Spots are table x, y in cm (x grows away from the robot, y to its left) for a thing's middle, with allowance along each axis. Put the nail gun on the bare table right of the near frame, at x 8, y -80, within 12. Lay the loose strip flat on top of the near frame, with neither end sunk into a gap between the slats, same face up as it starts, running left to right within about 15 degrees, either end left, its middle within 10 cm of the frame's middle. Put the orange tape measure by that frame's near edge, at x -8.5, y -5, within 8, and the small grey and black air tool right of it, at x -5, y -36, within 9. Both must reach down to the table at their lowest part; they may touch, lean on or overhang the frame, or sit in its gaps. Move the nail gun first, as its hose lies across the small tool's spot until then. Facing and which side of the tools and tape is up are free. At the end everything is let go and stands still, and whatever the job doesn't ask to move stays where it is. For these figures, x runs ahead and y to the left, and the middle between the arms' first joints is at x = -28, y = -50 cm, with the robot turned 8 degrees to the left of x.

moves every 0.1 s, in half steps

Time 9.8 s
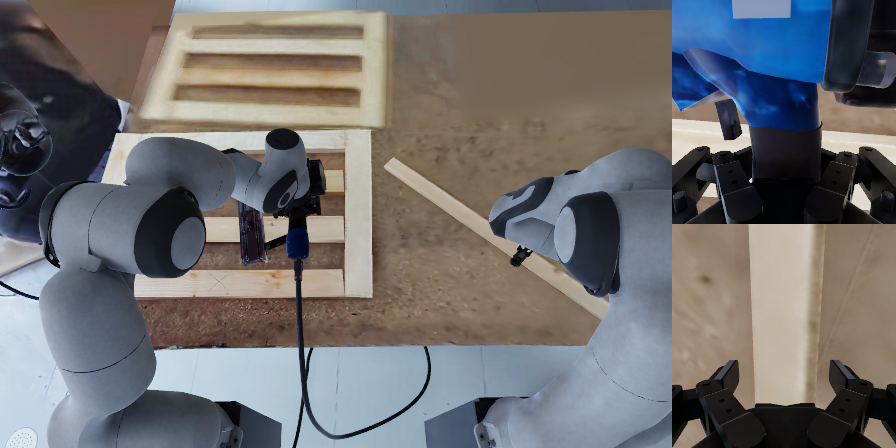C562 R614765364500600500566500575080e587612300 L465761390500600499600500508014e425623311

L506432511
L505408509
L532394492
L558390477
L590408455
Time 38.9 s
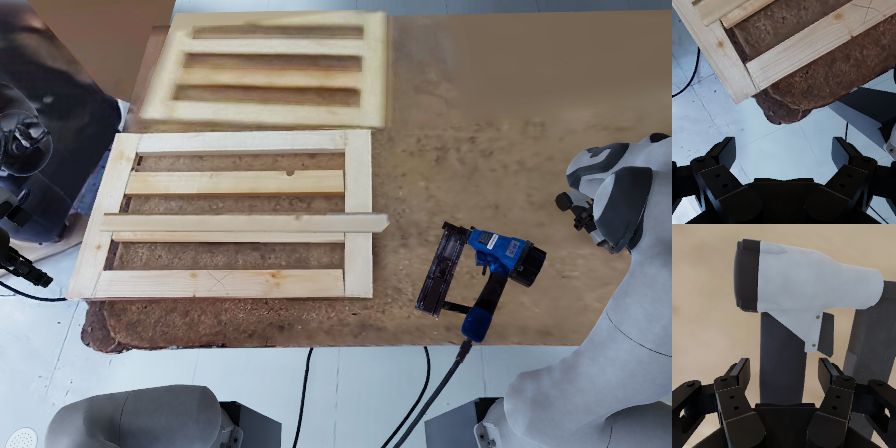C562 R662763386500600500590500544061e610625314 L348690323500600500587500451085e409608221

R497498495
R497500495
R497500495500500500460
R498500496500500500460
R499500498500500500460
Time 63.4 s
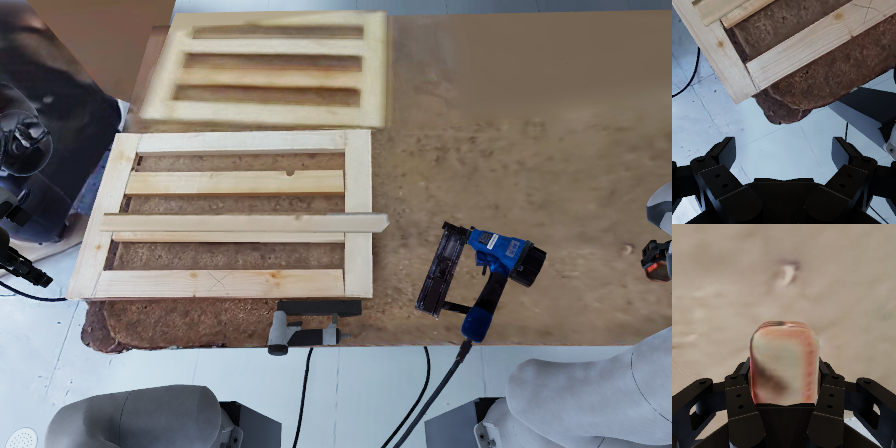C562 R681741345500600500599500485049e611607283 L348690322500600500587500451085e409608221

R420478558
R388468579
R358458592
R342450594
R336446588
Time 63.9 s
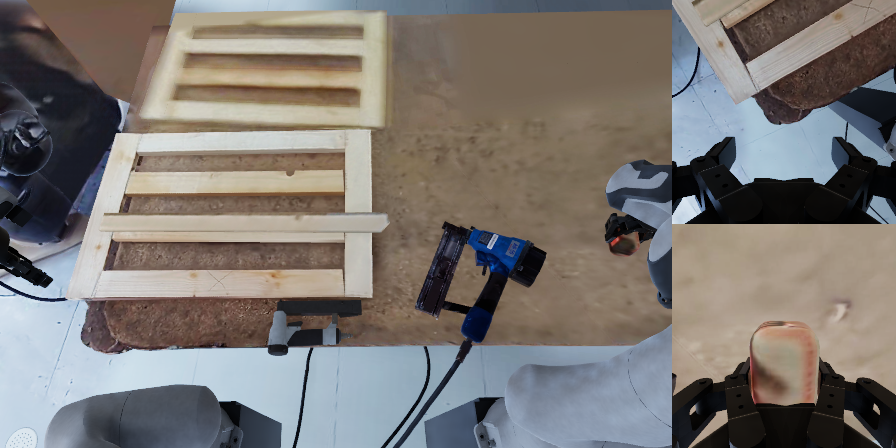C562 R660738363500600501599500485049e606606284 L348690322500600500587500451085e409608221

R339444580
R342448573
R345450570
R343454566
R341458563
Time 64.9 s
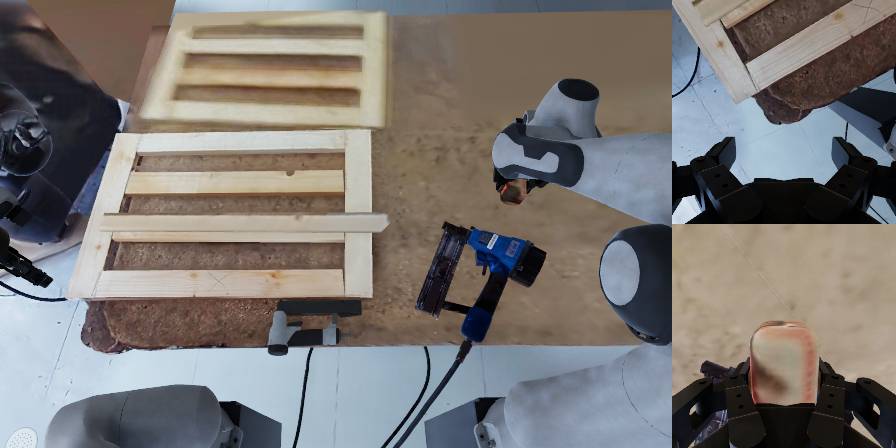C562 R599726390499600502599501485049e593605285 L348690322500600500587500451085e409608221

R330488525
R329494519
R328496516
R327498509
R327500505
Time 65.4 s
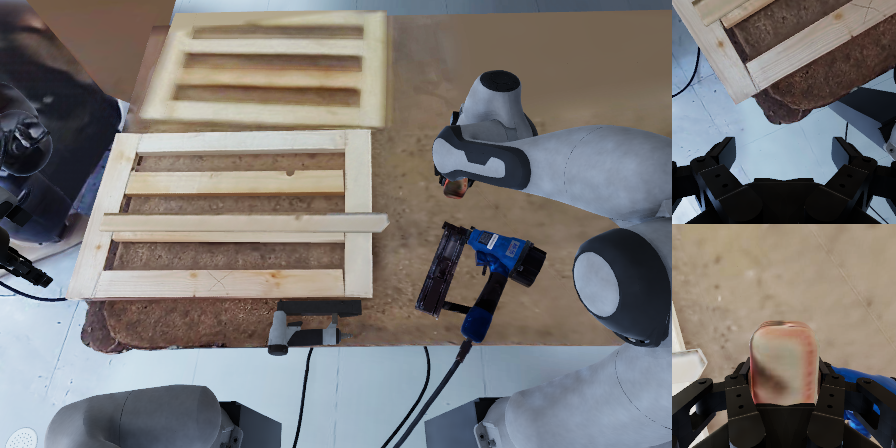C562 R561725394498600502599502485049e585607290 L348690322500600500587500451085e409608221

R326502496
R328502490
R328504482
R330506476
R330508469
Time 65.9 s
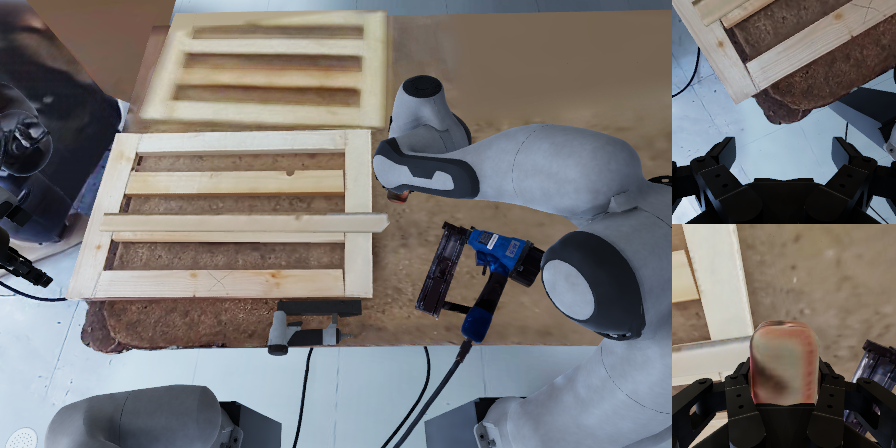C562 R527725391498600501599502485049e577611295 L348690322500600500587500451085e409608221

R332510464
R333512456
R335512451
R335514444
R339516438
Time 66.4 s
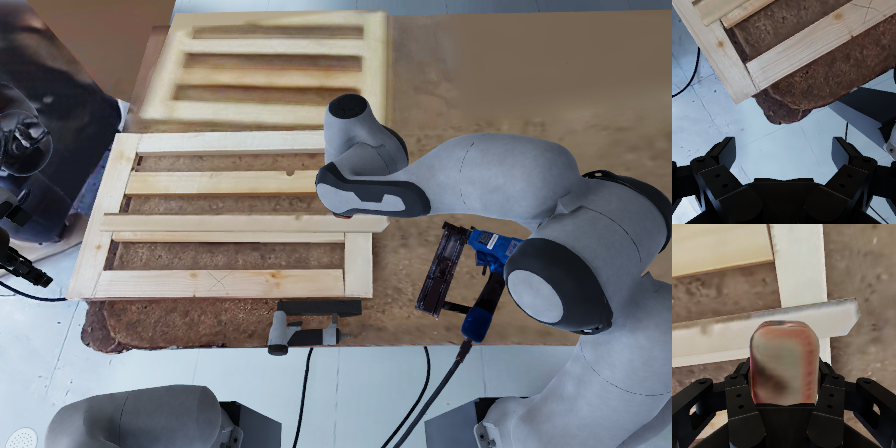C562 R493728380498600501599502485049e567616299 L348690322500600500587500451085e409608221

R341516429
R346518425
R348520417
R351520413
R354522407
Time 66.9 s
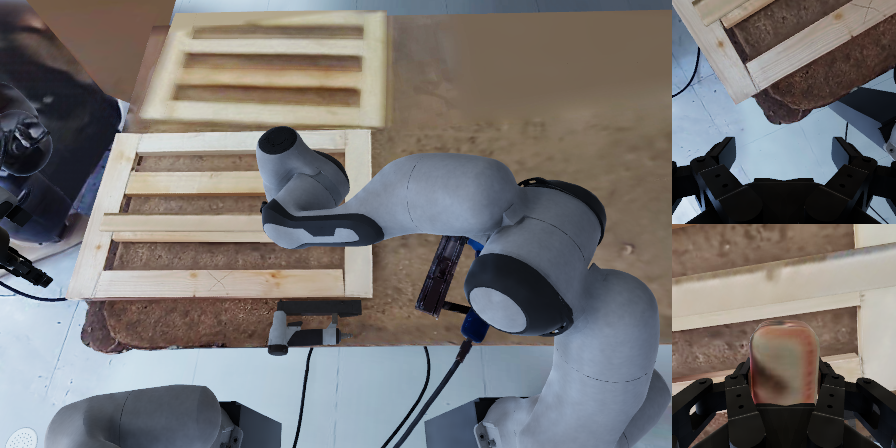C562 R463732364498600500599502485049e554623300 L348690322500600500587500451085e409608221

R356522406
R357522403
R358522401
R357522399
R358524396
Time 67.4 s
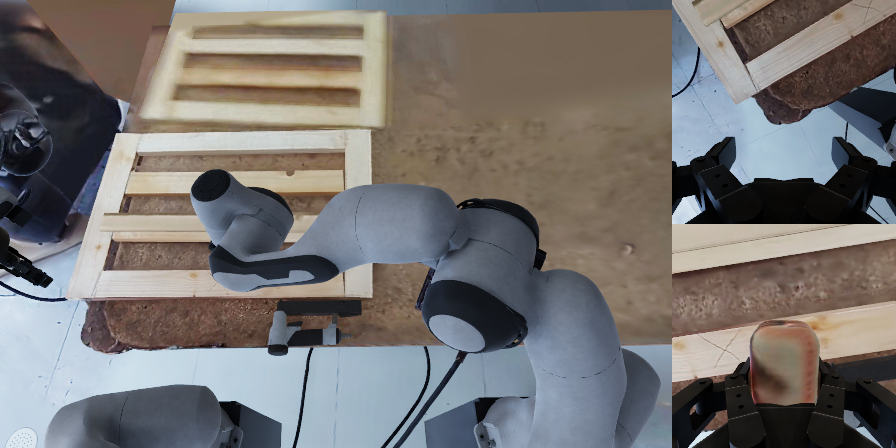C562 R439736345498600499599502485049e542631298 L348690322500600500587500451085e409608221

R358524396
R359524393
R367536400
R375548407
R408570440
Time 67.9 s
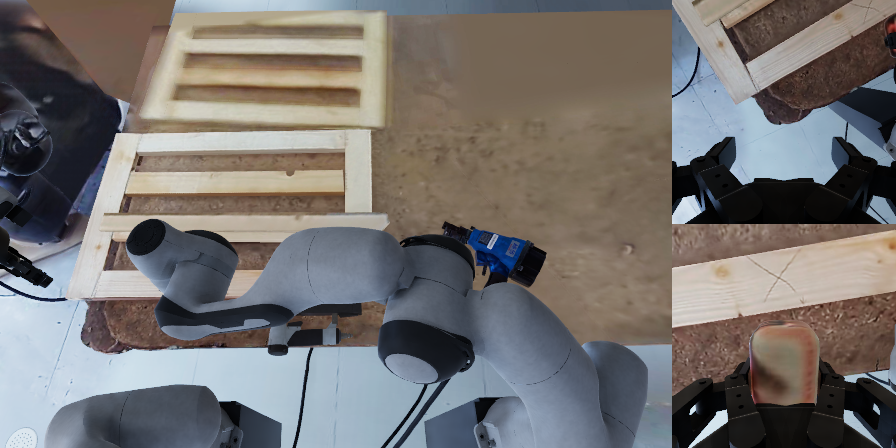C562 R414741323499600499599501485049e526646292 L348690322500600500587500451085e409608221

R439588469
R469586496
R488578511
R493552513
R491532509
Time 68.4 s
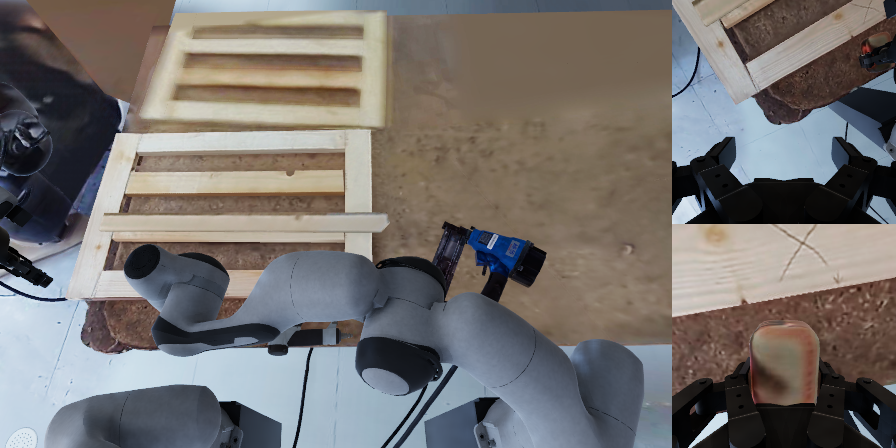C562 R407759319500600498599499484049e519662290 L348690322500600500587500451085e409608221

R491520505
R491516500504498500490
R493508499506496499490
R493504499506496499490
R495500498506496499490
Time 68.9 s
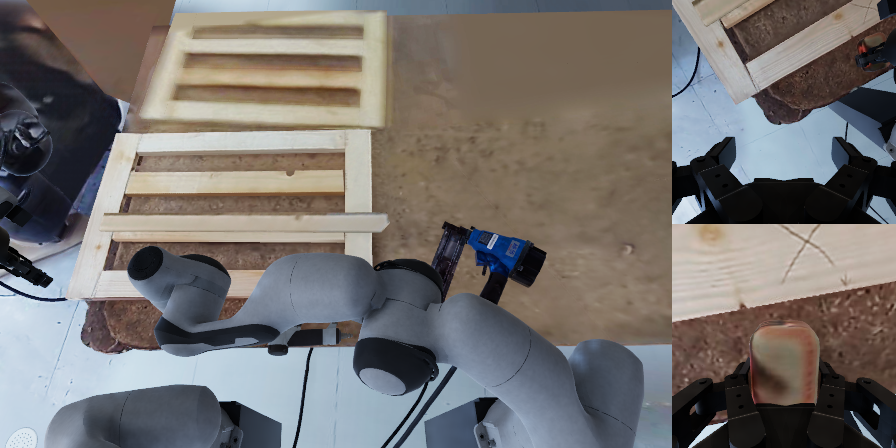C562 R407762319500600498599500483049e518665291 L348690322500600500587500451085e409608221

R495500498506496499490
R495500498506496499490
R495500498506496499490
R496500497
R496500497
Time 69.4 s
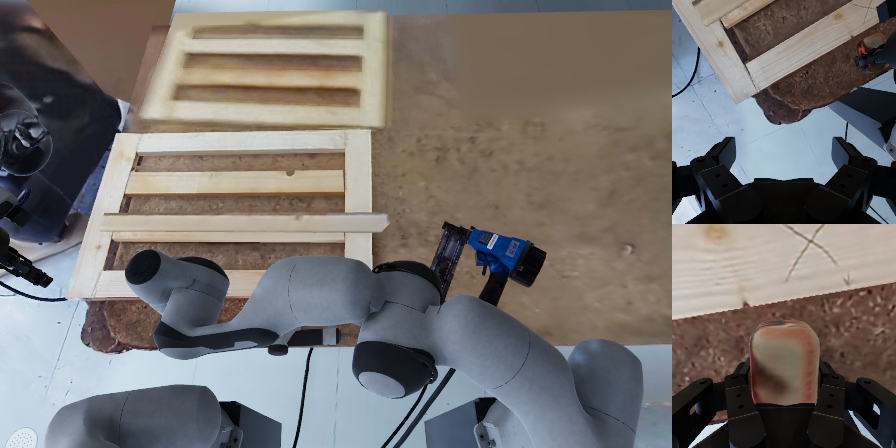C562 R406762319500600500599500485049e518665290 L348690322500600500587500451085e409608221

hold
hold
hold
R501500502498502501532
R501500502498502501532
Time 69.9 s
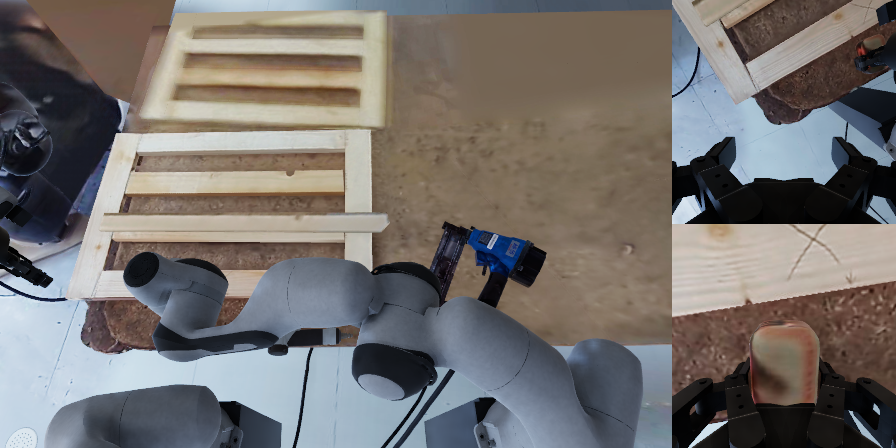C562 R406762319500600501599500485053e518665289 L348690322500600500587500451085e409608221

R501500502498502501532
R503500501498502501523
R503502501498500501511
R504502498
R503502496
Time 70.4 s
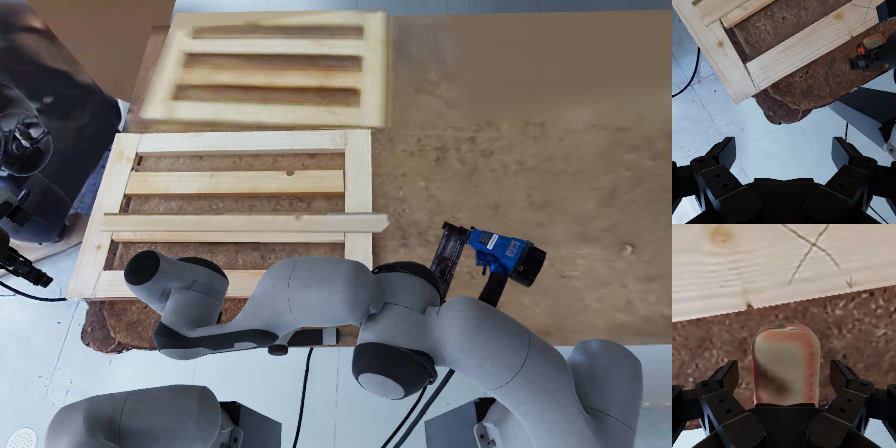C562 R406762320500600501599500485081e518665289 L348690322500600500587500451085e409608221

R503502494
R503502494
R503502494
R503500494
R503498496
R501478497
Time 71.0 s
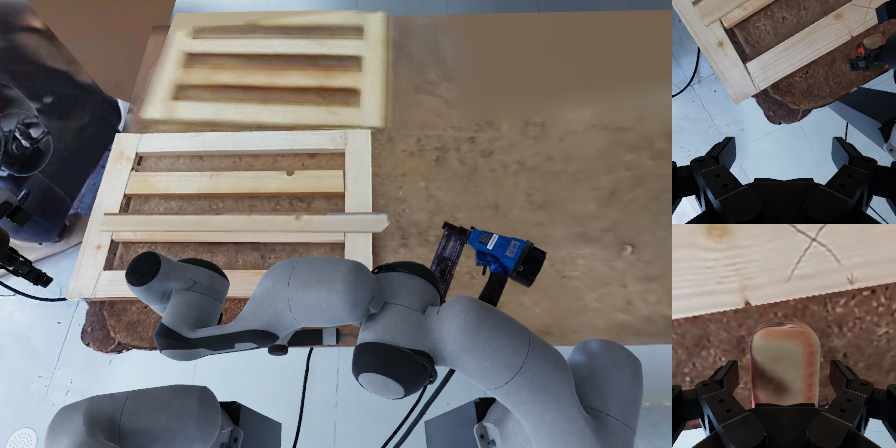C562 R406762319500600500599500485081e518665289 L348690322500600500587500451085e409608221

R502458499
R503424501
R504396500
R511376499
R514368497
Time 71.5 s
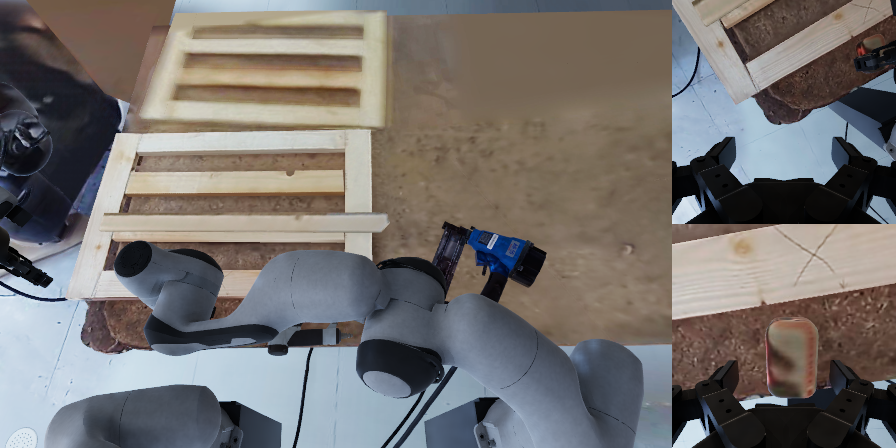C562 R404749320498600501599502485081e519660289 L348690322500600500587500451085e409608221

R515382494
R517400493
R514440493497500495500
R514470493495500496500
R511492492495500496500
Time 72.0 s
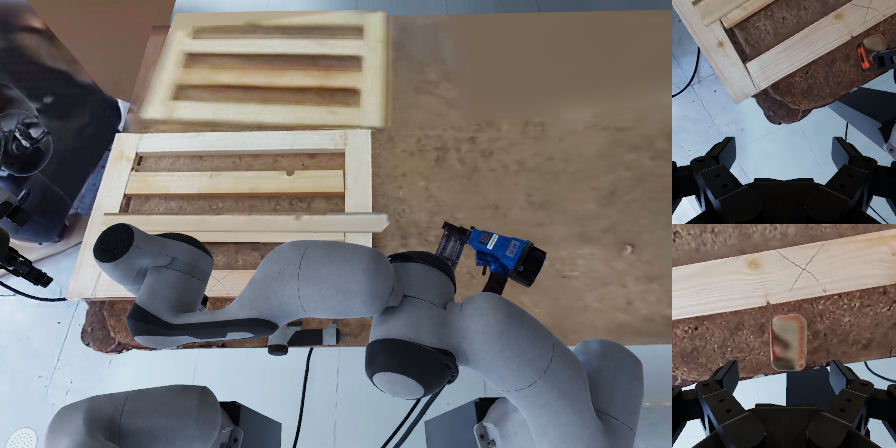C562 R405734320498600502599502485081e521653288 L348690322500600500587500451085e409608221

R510500493495500496500
R510500493495500496500
R508498494
R504496495
R502496499
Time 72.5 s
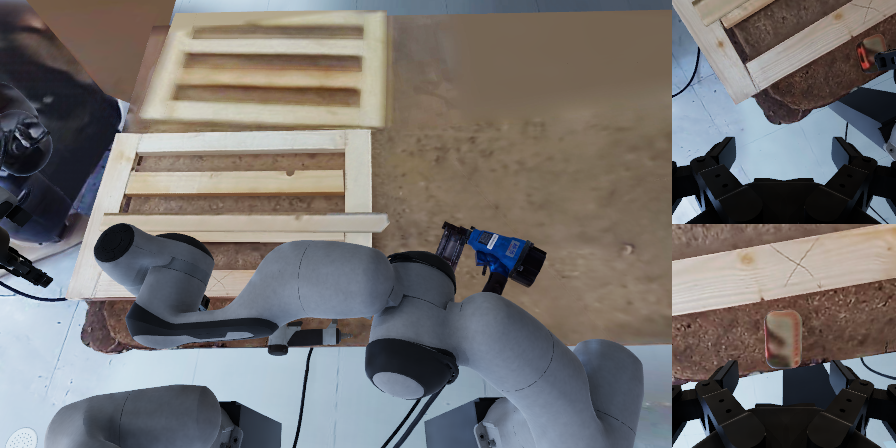C562 R406735319500600500599500484081e521653288 L348690322500600500587500451085e409608221

R501494502
R499494503
R498494505
R499496503
hold
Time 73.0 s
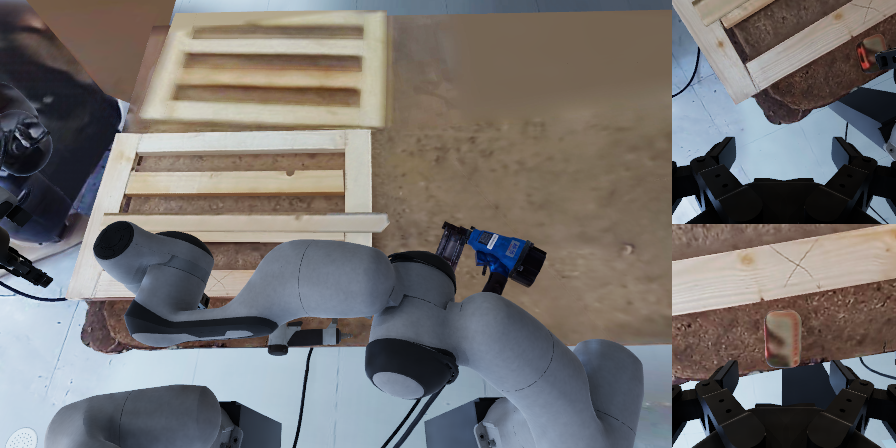C562 R406734319500600500599500485081e521653288 L348690322500600500587500451085e409608221

hold
hold
hold
hold
hold
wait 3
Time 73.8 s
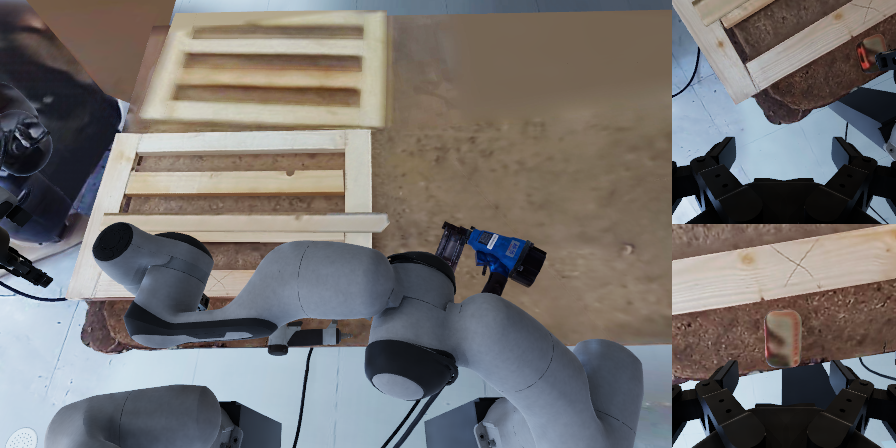C562 R406734319500600500599500485081e521653288 L348690322500600500587500451085e409608221

hold
hold
hold
hold
hold
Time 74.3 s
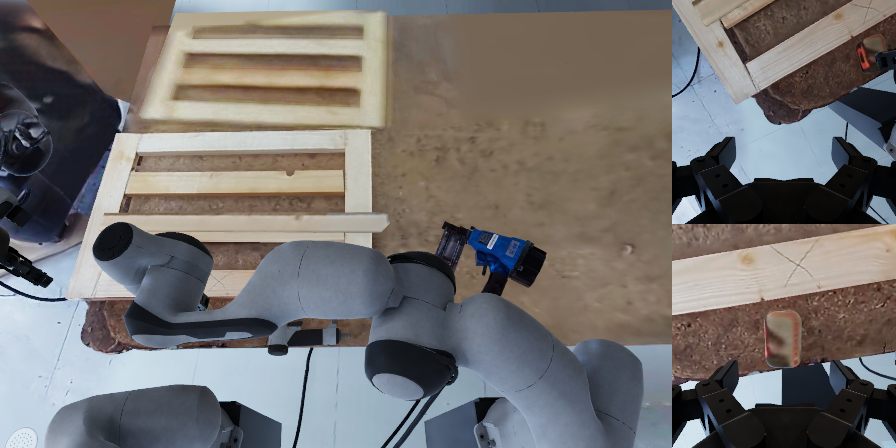C562 R406734319500600500599500485081e521653288 L348690322500600500587500451085e409608221

done
